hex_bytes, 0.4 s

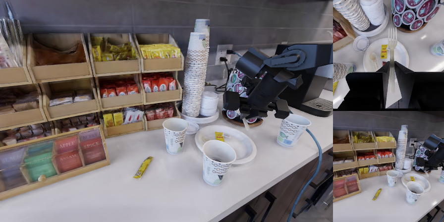R 269 272 476, -5 88 47, 99 11 -11, 8. Camera 417, 1 47 88, 100 -2 0

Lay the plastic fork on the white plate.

62E88FB41800800800F5B
